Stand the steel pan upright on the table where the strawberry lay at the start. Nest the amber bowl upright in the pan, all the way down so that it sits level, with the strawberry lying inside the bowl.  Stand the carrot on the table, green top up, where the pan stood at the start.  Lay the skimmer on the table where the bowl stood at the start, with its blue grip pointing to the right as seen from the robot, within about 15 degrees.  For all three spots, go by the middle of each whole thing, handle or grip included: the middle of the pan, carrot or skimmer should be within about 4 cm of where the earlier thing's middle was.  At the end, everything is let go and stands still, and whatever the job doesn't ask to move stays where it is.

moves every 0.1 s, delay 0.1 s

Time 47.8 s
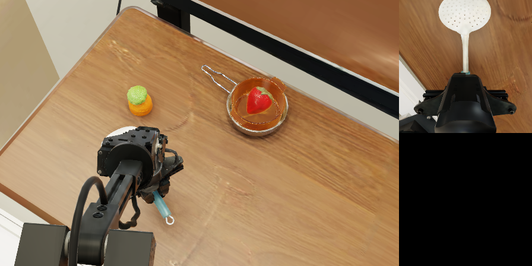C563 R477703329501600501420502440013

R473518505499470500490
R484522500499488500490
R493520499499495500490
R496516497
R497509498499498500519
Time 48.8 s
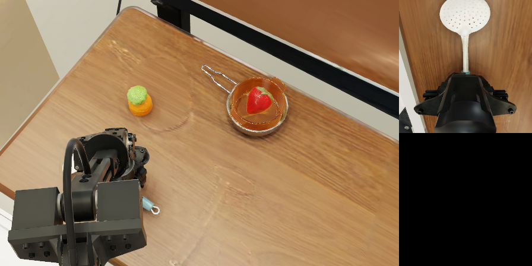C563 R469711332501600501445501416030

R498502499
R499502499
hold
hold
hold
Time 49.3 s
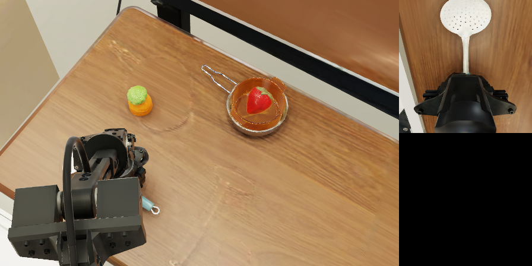C563 R468712332501600501446501416030

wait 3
R500485502500499499500
R500470504501499499500
R502453504502500500526
R503441505503501500526
R504448505504502499514
R503460505503501499500
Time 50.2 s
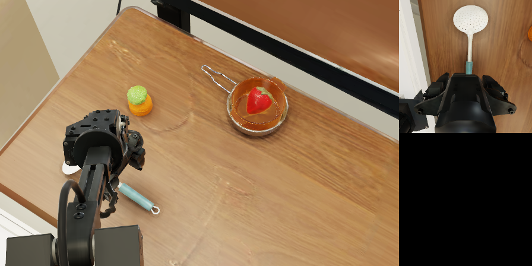C563 R467695331500600499447499415054

R502478503
R502491502
R502496501
R502496501
R502496501
R502496501
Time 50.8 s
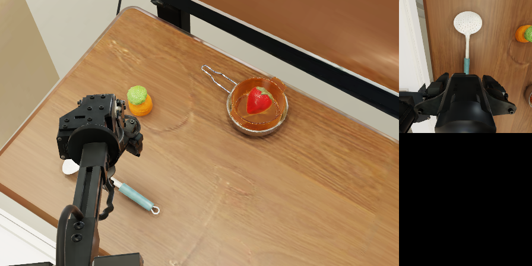C563 R467689332500600500448500415055

R502497501
R501498500
hold
hold
hold
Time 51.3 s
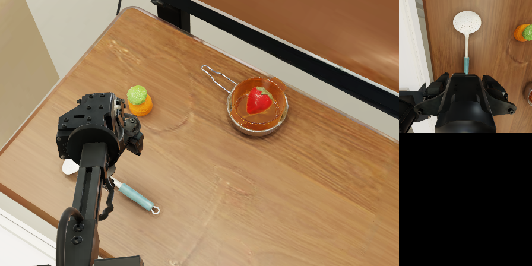C563 R468688332501600501447501415055

hold
hold
hold
hold
hold
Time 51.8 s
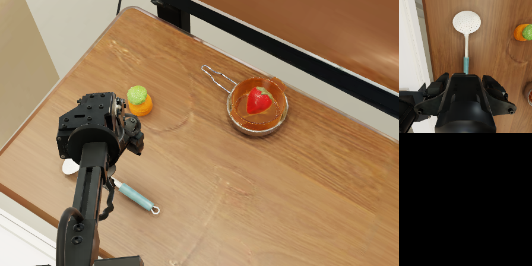C563 R468688332501600501447501415055

hold
hold
hold
hold
hold
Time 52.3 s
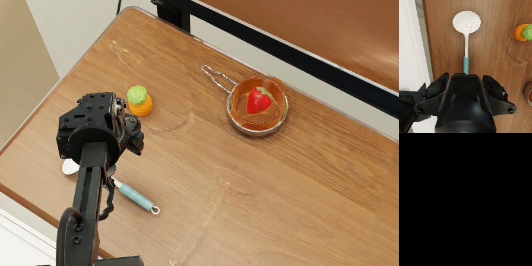C563 R468688332501600501447501415055

done
